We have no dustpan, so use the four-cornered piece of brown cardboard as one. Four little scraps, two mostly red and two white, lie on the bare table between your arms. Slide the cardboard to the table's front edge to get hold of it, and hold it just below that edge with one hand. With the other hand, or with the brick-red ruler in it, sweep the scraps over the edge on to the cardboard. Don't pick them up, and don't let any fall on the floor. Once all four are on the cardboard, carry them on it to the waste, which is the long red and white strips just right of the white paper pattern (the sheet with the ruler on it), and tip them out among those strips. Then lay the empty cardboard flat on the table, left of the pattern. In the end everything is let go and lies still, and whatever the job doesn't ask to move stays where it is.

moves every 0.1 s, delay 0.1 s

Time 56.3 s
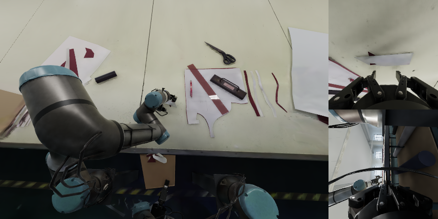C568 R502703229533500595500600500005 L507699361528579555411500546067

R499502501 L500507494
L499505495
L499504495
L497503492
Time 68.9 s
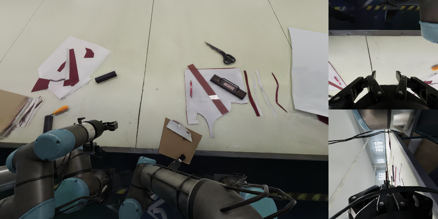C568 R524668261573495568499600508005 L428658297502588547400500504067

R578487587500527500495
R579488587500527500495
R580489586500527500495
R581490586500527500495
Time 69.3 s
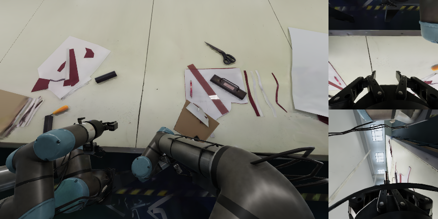C568 R542665282587495549501600508005 L428658297502588547400500504067

R582492585500527500495
R583493584500528500495
R584495581500528500495
R584496580500528500495
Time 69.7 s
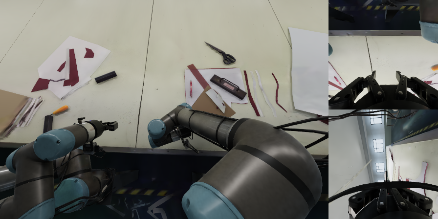C568 R561662303596495528503600508005 L428658297502588547400500504067

R585498578500528500495
R586499576500528500495
R587501574500528500495
R587502572500529500495
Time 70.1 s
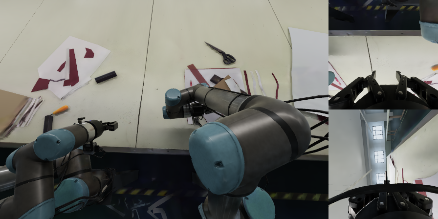C568 R582661322600495505505600507005 L428658297502588547400500504067

R588503570500529500495
R588504569500529500495
R588505567500529500495
R588505567500529500495
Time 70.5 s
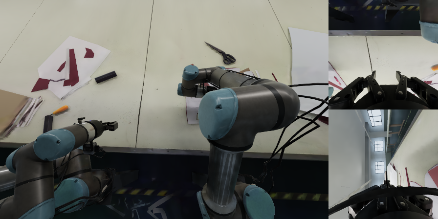C568 R602661339598495481506600506005 L428658297502588547400500504067

R585511563500529504495
R582516560500529508495
R567525545502524517495
R552532531504519525495
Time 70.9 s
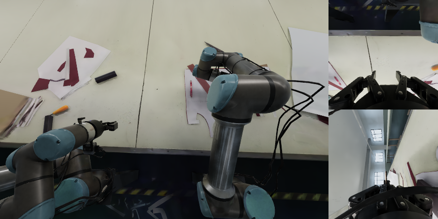C568 R623663354591498458505600505005 L428658297502588547400500504067

R537535517507513532495
R526536509509507536495
R520531504510504538495
R517529501511501538495
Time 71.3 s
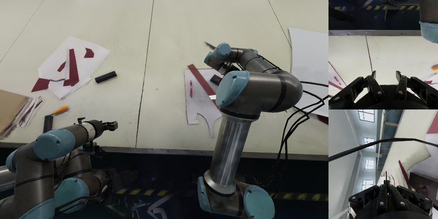C568 R633672359582521446482598510005 L428658297502588547400500504067

R515519500510500535495
R514509499509499532495
R512501499508499525495
R510495499506499520495
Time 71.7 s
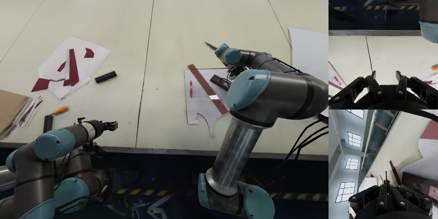C568 R637677359571548448454587518005 L428658297502588547400500504067

R507495500504499513495
R504496500503499508495
R499496501502499505495
R494496502501500503495
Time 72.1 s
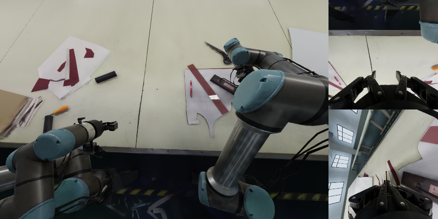C568 R639676359564558450444580521005 L428658297502588547400500504067

R488494503
R483493505501500502495
R476488507500500500495
R472484509500500497495
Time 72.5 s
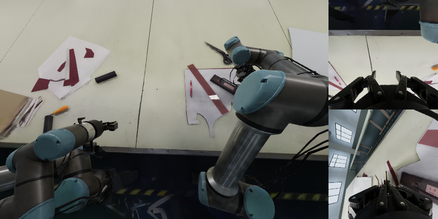C568 R637675359563560451442578522005 L428658297502588547400500504067

R469479509498500492495
R468475510497500487495
R470477509496500485495
R473478508496500485495
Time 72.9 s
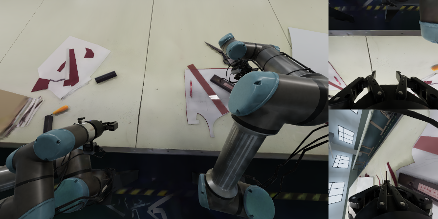C568 R631670361565558451445581521005 L428658297502588547400500504067

R478482507497500487495
R482486506497500490495
R488491504498500493495
R493495503499500496495
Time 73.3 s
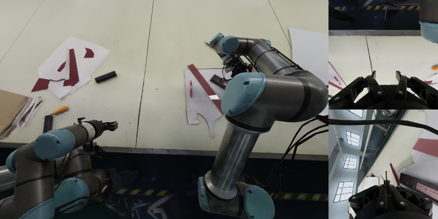C568 R624665363572547449455588518005 L428658297502588547400500504067

R496498502
R498500501
R499501501
R499502501
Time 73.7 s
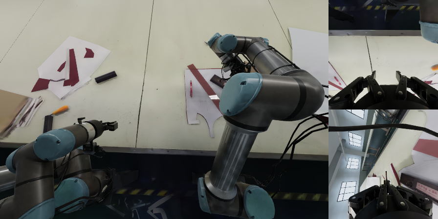C568 R623663363573545448458589518005 L428658297502588547400500504067

R499502501
hold
hold
hold
hold
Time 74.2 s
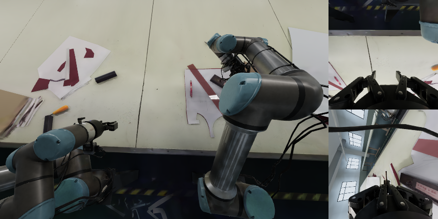C568 R623664364573545448458589518005 L428658297502588547400500504067

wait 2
R492499492500497498495
R484498484500493495495
R469497470500488491495
R456494459501483488495
R446493450502479485495
R439493444502476483495
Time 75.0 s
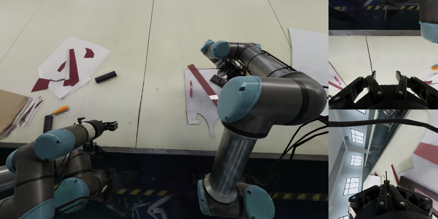C568 R616664358580540455462591514005 L428658297502588547400500504067

R435493441502474483495
R433494438502473483495
R431496437502472484495
R430497436502471484495
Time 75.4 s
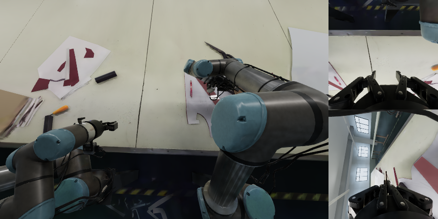C568 R601663344592528473473596508005 L428658297502588547400500504067

R428499434502471485495
R427500433503470486495
R426502432503470487495
R425504432502470488495
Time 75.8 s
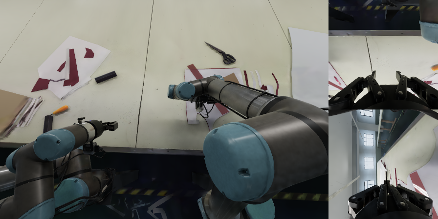C568 R583662329599516497484599504005 L428658297502588547400500504067

R424506431502469489495
R423508431502469490495
R422510430501468492495
R421512430501468493495
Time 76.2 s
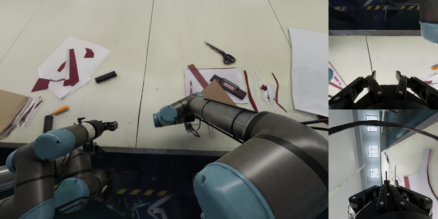C568 R564664313597506522493600503005 L428658297502588547400500504067

R421515429501468494495
R421517429500468495495
R421519428500468496495
R421521428499468497495
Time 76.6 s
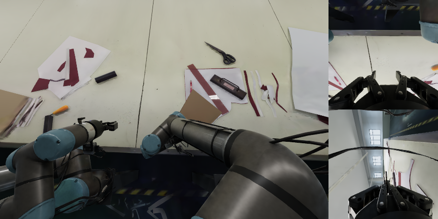C568 R544667297588501548497600502005 L428658297502588547400500504067

R420523428499468498495
R419524428499468498495
R421528433499470499495
R422531437500472500495
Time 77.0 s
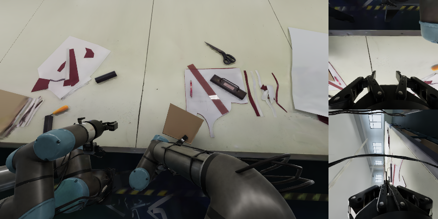C568 R524673280572500569499600501005 L428658297502588547400500504067

R426536445500476501495
R431539452500480501495
R437542461500484502495
R442543468500487502495
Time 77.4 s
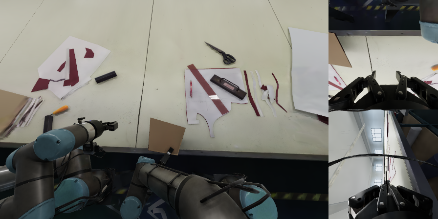C568 R506681267556500583499600501005 L428658297502588547400500504067

R448543474501490503495
R453543478501492503495
R465539485501494502495
R476535490500496502495
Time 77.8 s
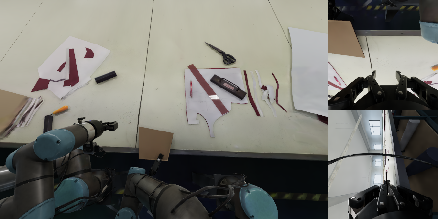C568 R492691260548501588496600501005 L428658297502588547400500504067

R486529495
R492523498
R496515500
R498509500
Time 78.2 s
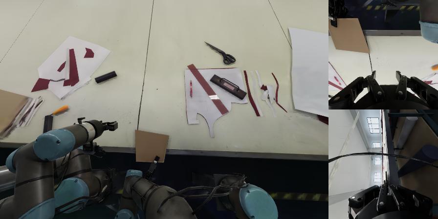C568 R488699259546502589495600501005 L428658297502588547400500504067

R499505500
R500502500
hold
hold
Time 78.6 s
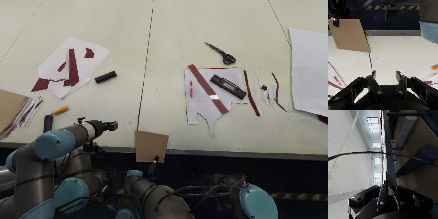C568 R488700259545502589495600501005 L428658297502588547400500504067

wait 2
R500500500500500500514
R500500500500500500514
R500500499500500500514
R500500499500500500514
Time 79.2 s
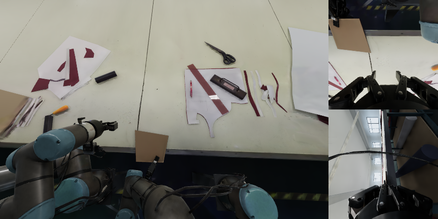C568 R488700259545502589495600501008 L428658297502588547400500504067

R500500491500500500507
R500500484
R499500475
R498500468
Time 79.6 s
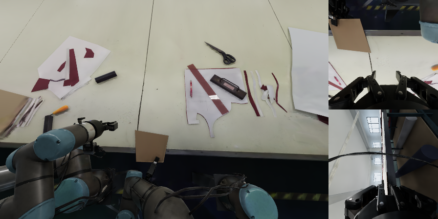C568 R488700257545502589495600501018 L428658297502588547400500504067

R489500469
R481500471
R476501478
R473501484
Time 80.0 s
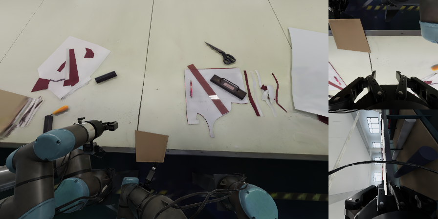C568 R486700250545502589495600500019 L428658297502588547400500504067

R479501490
R485500494
R492500497
R496500498
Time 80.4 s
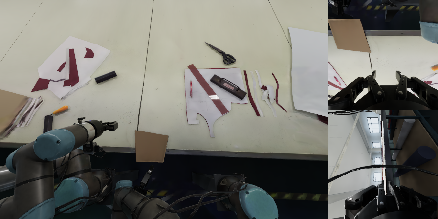C568 R480701247545502589495600501019 L428658297502588547400500504067

R498500499
hold
hold
hold
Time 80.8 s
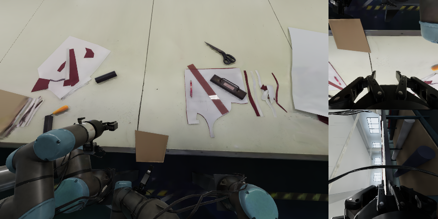C568 R480701246545502589495600501019 L428658297502588547400500504067

R500500505500500500481
R500500510500500500481
R500500517500500500481
R500500523
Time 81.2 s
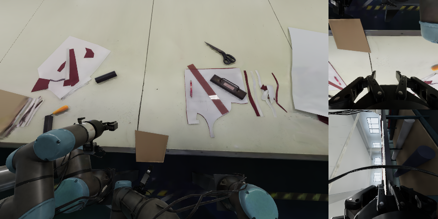C568 R479701247545502589495600501013 L428658297502588547400500504067

R501500528500500500493
R501499531
R501498531
R501498531
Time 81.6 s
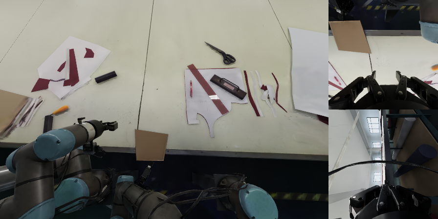C568 R480701253545502589495600501000 L428658297502588547400500504067

R501498526
R500498521
R500498515
R500499509
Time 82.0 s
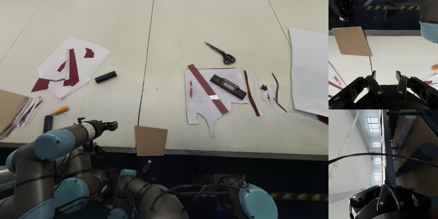C568 R480701260545502589495600501000 L428658297502588547400500504067

R500499505
R500499503
R500498502
R500498501
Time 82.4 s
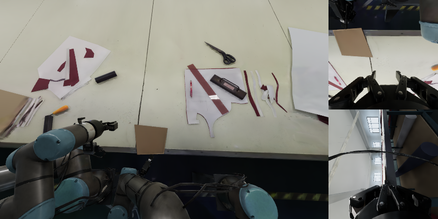C568 R480701261545502589495600501000 L428658297502588547400500504067

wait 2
R500497489500500500540
R500496478500500500540
R500487466500500500540
R499479459500500500540
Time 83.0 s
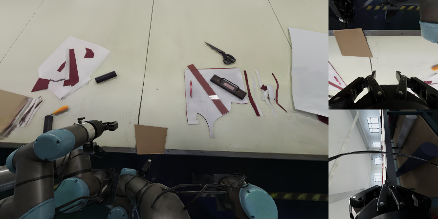C568 R480700259545502589495600501006 L428658297502588547400500504067

R499474462500500500540
R499472466500500500538
R499479476501500500526
R499486485501500500527
